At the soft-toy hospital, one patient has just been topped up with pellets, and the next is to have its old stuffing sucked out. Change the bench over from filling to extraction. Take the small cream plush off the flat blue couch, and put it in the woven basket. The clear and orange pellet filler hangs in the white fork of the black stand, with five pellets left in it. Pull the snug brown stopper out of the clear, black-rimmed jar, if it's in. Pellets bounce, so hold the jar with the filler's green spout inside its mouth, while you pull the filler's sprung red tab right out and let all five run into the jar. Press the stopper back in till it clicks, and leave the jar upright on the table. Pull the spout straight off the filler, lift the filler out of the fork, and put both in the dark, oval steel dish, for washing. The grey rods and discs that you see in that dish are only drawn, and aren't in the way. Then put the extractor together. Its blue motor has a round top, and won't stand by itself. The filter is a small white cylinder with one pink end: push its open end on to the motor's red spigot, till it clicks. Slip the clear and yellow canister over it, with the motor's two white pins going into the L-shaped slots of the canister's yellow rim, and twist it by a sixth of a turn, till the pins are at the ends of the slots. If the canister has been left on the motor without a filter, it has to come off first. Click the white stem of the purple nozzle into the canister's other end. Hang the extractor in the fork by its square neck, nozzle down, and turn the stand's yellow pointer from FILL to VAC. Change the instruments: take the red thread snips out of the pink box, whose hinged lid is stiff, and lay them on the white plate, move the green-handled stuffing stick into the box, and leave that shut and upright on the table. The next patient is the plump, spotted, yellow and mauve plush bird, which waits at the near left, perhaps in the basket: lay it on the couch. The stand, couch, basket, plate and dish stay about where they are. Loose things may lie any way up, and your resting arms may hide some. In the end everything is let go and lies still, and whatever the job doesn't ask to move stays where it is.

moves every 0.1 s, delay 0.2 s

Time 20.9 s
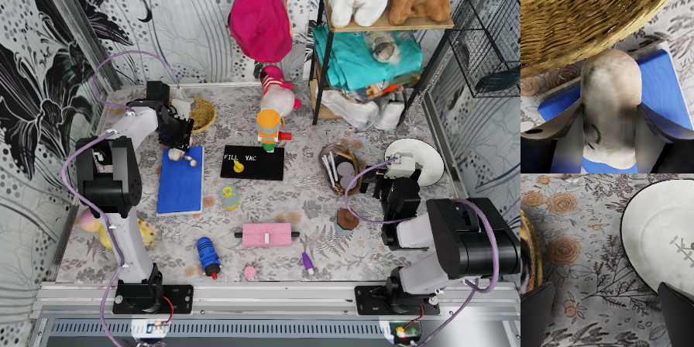C560 R587704366513526596599496487090 L434704393517592537593497465036

L488439559522464504490
L485450568524457504490
L482463573524453504490
L479473574524452504490
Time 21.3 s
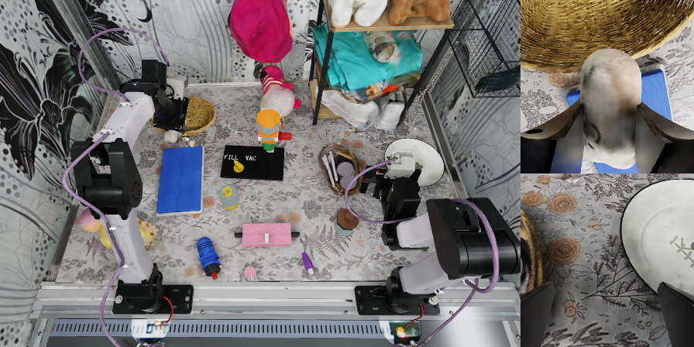C560 R587704366513526596599496487090 L433689404506586551599504483036

L480487558519460503490
L481493543517468503490
L485491523513478502490
L488485515511486502490
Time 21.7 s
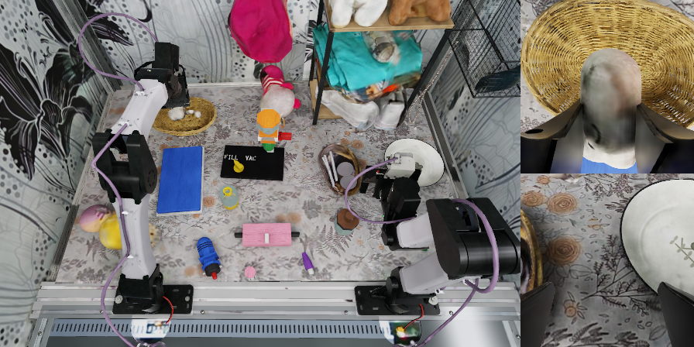C560 R587704366513526596599496487090 L430687423480576562597508522036

L492479513510492501490
L495479513509495501490
L496480511508496501490
L496480511508497501490
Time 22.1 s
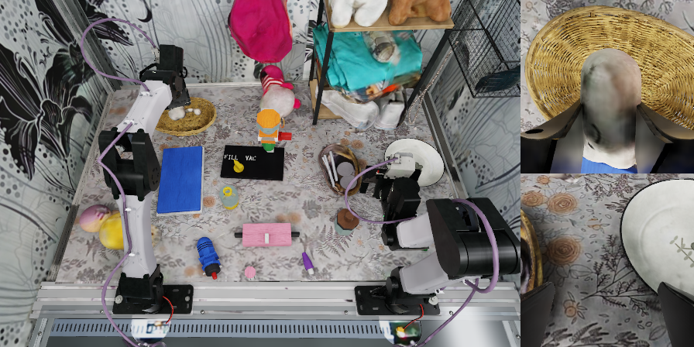C560 R587704366513526596599496487090 L428689425471574561594508534036

L497480511508497501490
L497480511507498501490
L497480511507498501490
L497480511507498501490
L497481510507498501490
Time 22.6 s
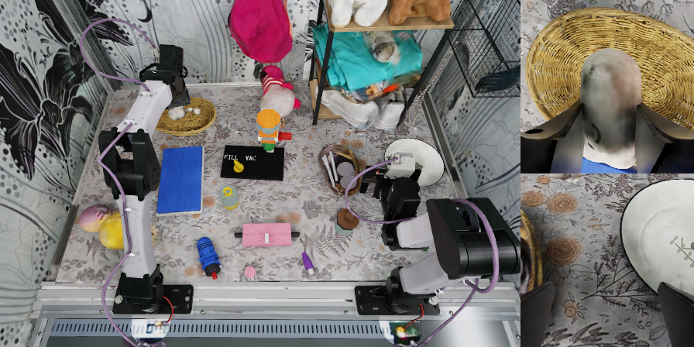C560 R587704366513526596599496487090 L428689425471574561593508535036

L497483509506498502490
L497483509506498502490
L497483509506498501490
L497483509506498501490
L497483509506498501490
L497483509506498501490
L497483509506498501490
L497483509506498501490
L497485509506498501490
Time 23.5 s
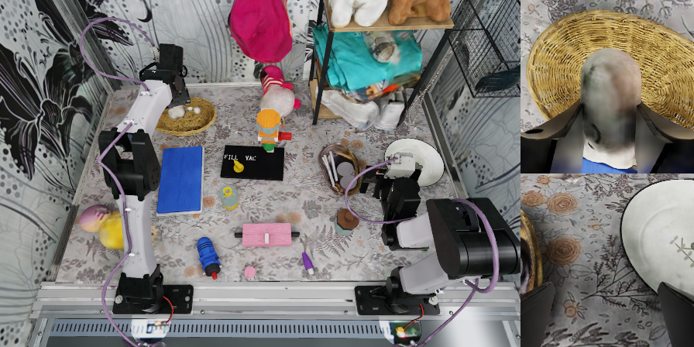C560 R587704366513526596599496487090 L428688425471573562593508535036

L497489506504498501490
L498495504503499501490
L498497502
L499498502
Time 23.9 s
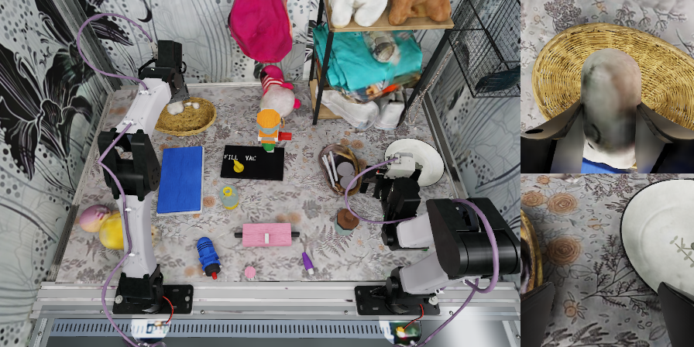C560 R587704366513526596599496487090 L427684427469570564593507537036

hold
hold
hold
L499511501
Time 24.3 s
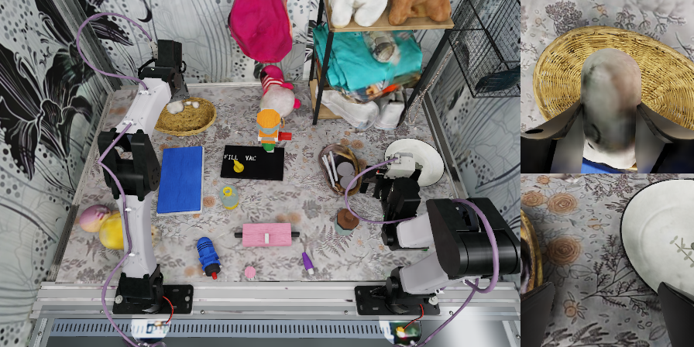C560 R587704366513526596599496487090 L427684428469570565593507537036

L499522501
L499534499
L500542496
L500528498
L500522501
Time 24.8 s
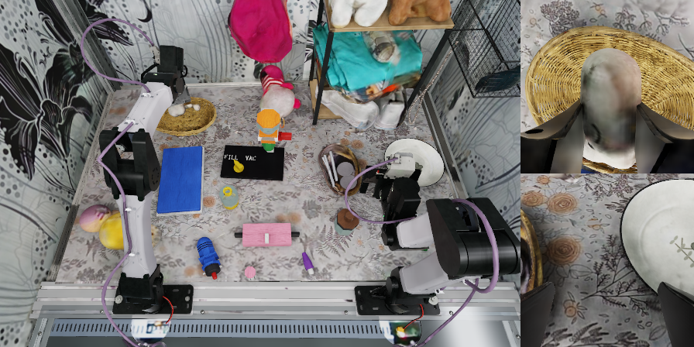C560 R587704366513526596599496487090 L427692428469570565593507537036

L501520502
L500527499
L500527496
L500525496
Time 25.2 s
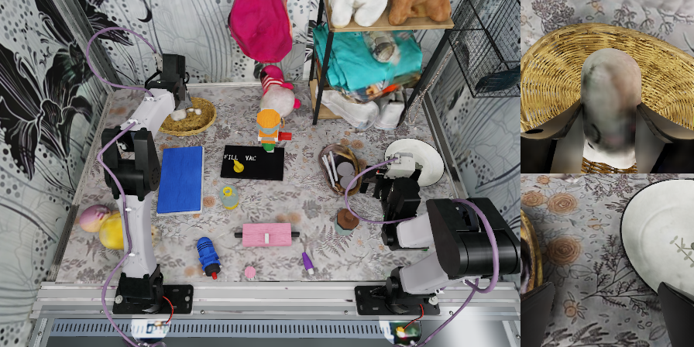C560 R587704366513526596599496487090 L427695429469568567593506537036

L500524496
L500524495
L500525494497500500490
L500526494496500500490
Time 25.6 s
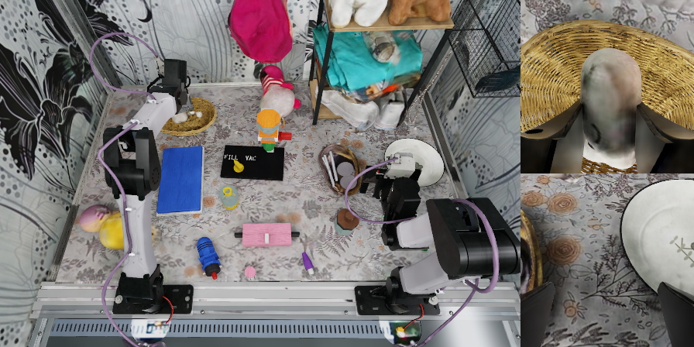C560 R587704366513526596599496487090 L427698429469567567593506537036

L500526494496500500490
L500526494496500500490
L500523493496500500490
L501520492496500500490
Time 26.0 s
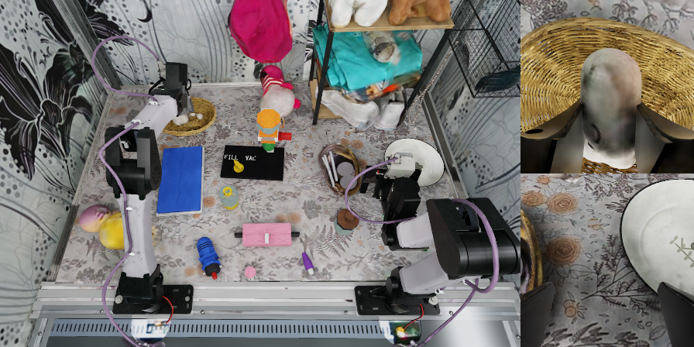C560 R587704366513526596599496487090 L427701430469567567593506537036

L500517492497500500490
L500516492497500500490
L500516492497500500490
L500513493497500500490
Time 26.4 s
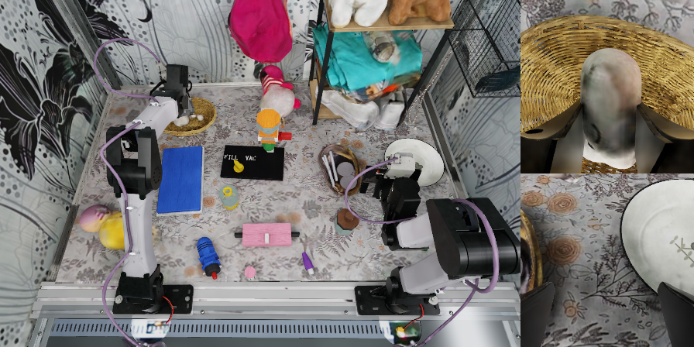C560 R587704366513526596599496487090 L427703429469567567593506537036

L500512493497500500490
L500512493497500500490
L500513493496500500490
L500512493497500500490
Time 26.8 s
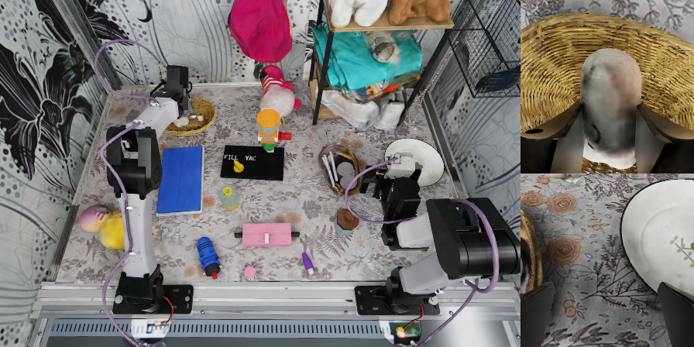C560 R587704366513526596599496487090 L427703429469567567593506537036

L500512493497500500490
L500512493497500500490
L500513493496500500490
L500513493496500500490
L500512493497500500490
L500512493497500500490
L500512493497500500490
L500511494497500500490
L500509495
L501508495
L501507496
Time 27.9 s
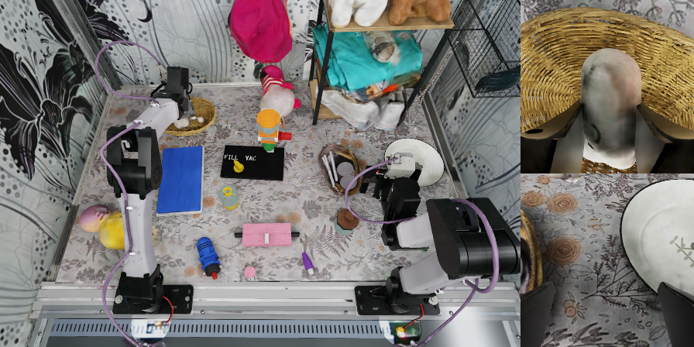C560 R587704366513526596599496487090 L427704429469568567593506537036

L500507495
L500507496
L500507495
L500507496
L500507496
L500507496
L500507496
L500507496
L500506496
L500505497
L500503498
L500502499
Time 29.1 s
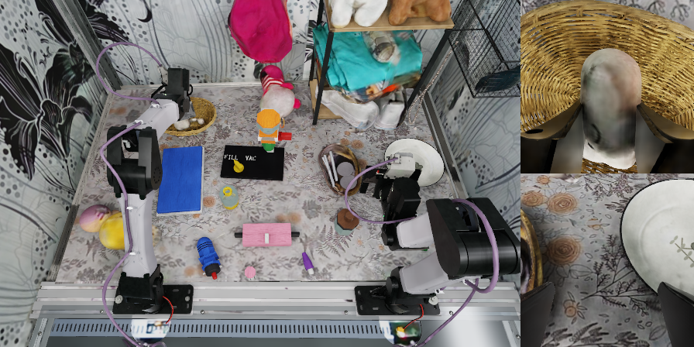C560 R587704366513526596599496487090 L427706428469569566593506537036

L500502499
L500502499499500500526
L500502499499500500526
L500502499499500500525
L500502499
L500502499
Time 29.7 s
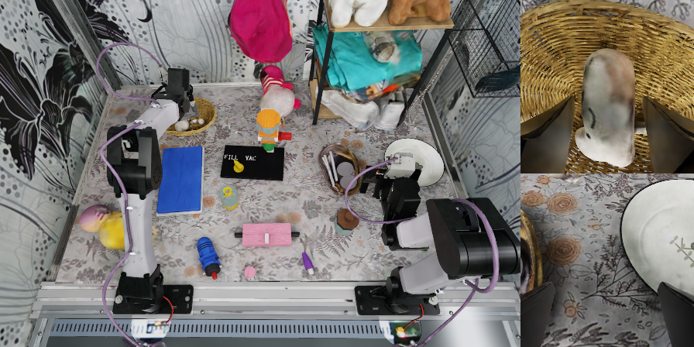C560 R587704366513526596599496487090 L427706428469569566593506537060

L500502499
L500502499
hold
hold
hold
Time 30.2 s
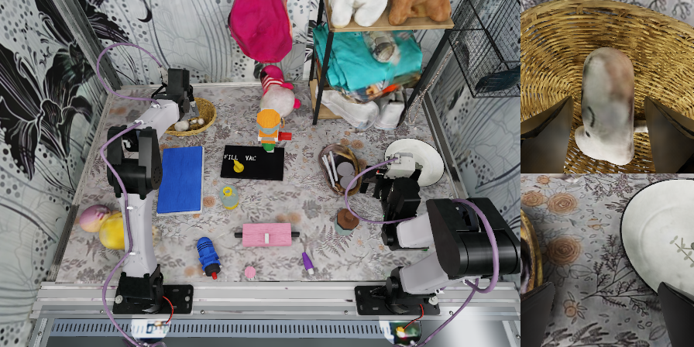C560 R587704366513526596599496487090 L427706428469569565593507537061

hold
L502487498
L503474498
L505461497
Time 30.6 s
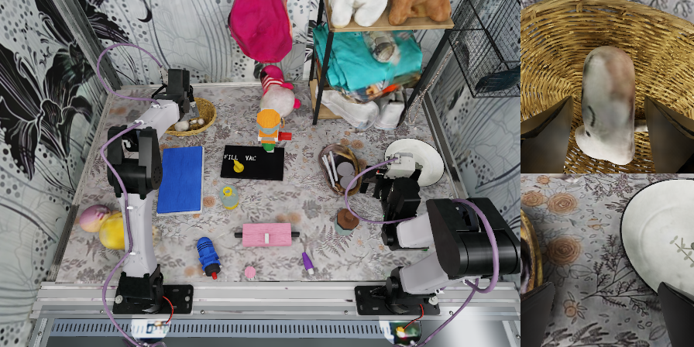C560 R587704366513526596599496487090 L427707427469570565593507537061

L506447500
L507435500505500500500
L507428497506500500500
L507425480506499500500
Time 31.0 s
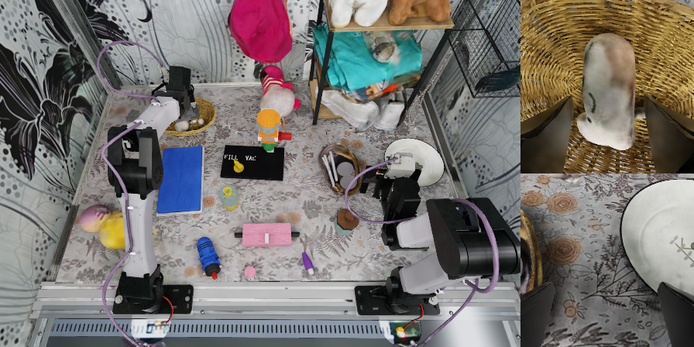C560 R587704366513526596599496487090 L428705425469573561593509536061

L508421465507499500500
L511427446509501499500
L514440431508503499500
L530461432510508498500
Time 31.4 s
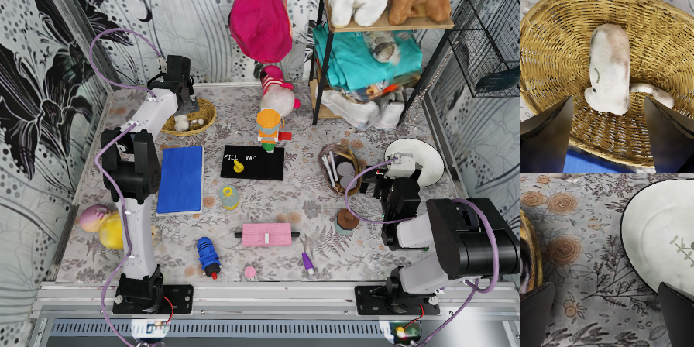C560 R587704366513526596599496487090 L431689417469572562593509536061

L546472444513512497500
L560481454516516495500
L566484459518518494500
L565483461519518493500
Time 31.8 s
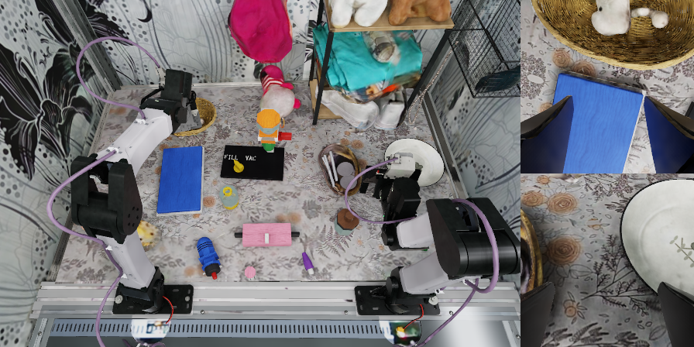C560 R587704366513526596599496487090 L440683396475571566596507528061

L565479462520518492500
L565477463520518492500
L565478462520517492500
L564481460519516491500
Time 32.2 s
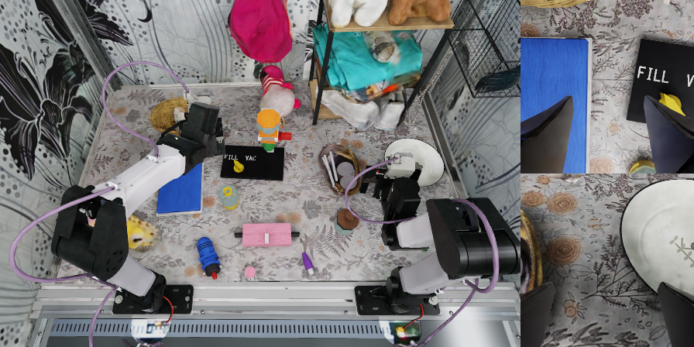C560 R587704366513526596599496487090 L464684378496563577600501504061

L563483459518516491500
L562483459517515491500
L562482459517515490500
L561482459517515490500
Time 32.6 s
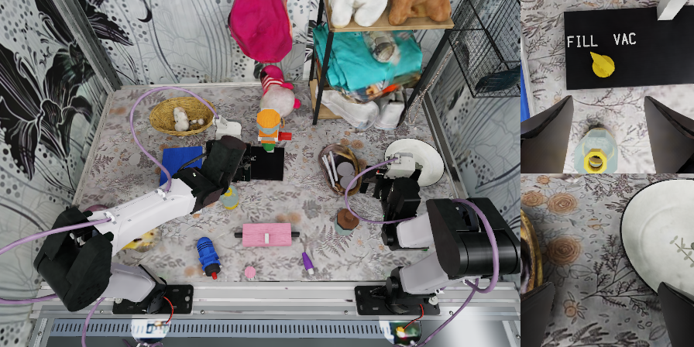C560 R587704366513526596599496487090 L482684363514555583599499485061

L561483458517514489500
L561482458516514489500
L562482458516514489500
L562487459515515491500
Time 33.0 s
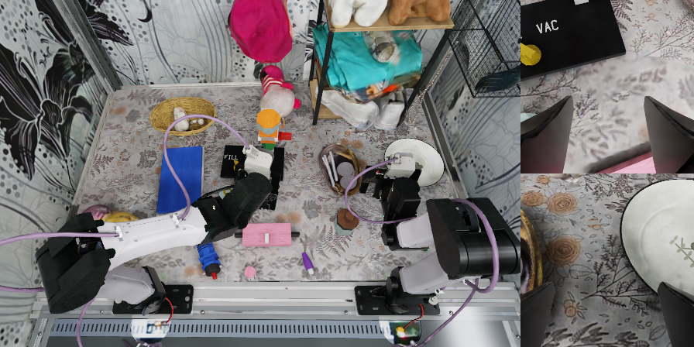C560 R587704366513526596599496487090 L503684347534544583593497464061

L560492458514515492500
L561492457514515492500
L562488456515516492500
L562492459514515491500
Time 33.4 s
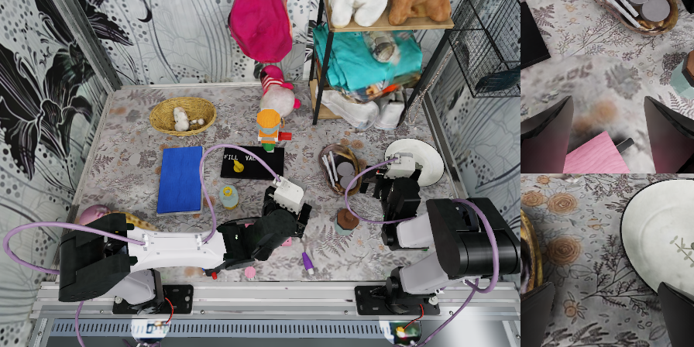C560 R587704366513526596599496487090 L523685331552533579584496446061

L563493462514515489500
L549506480511510487529
L534520494508505488529
L527517512505501488521
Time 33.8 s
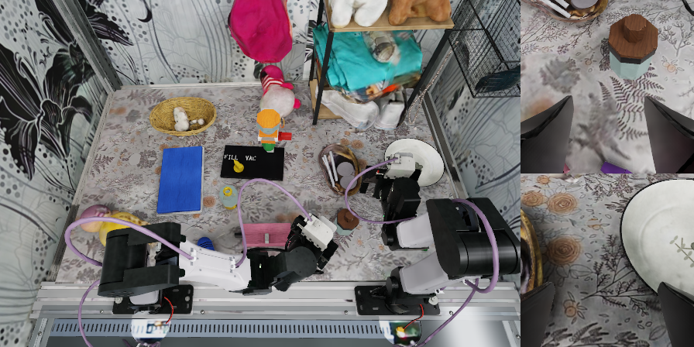C560 R587704366513526596599496487090 L541695315567525570572504430069

L528508522504500489500
L525490521503500489500
L524475517503501488500
L518470508502502489500
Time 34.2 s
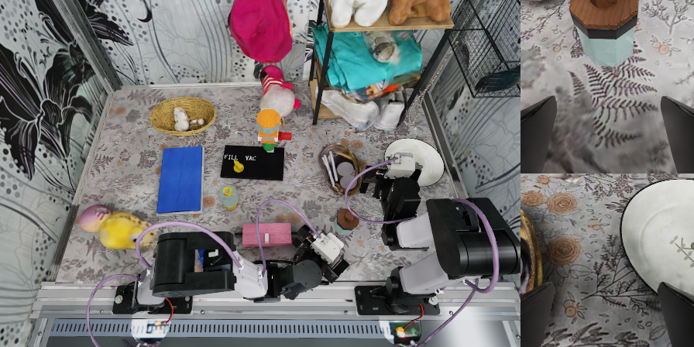C560 R587704366513526596599496487090 L545708317567523571572505431090

L514474504502503491500
L512478503502502493500
L512478504502502493500
L511479504502502493500
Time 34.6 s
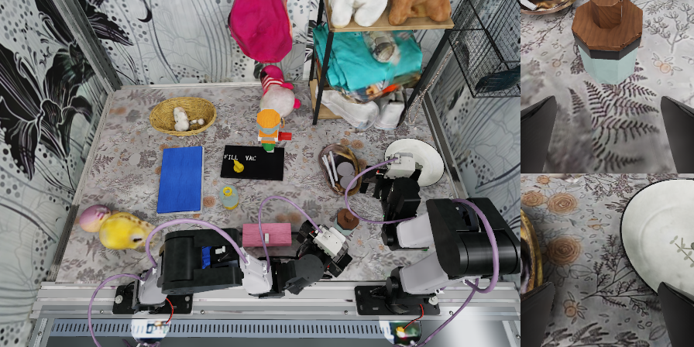C560 R587704366513526596599496487090 L547706319568520571572503431090

L511479504502502493500
L511479504502502494500
L511480504502502494500
L510481504502502494500
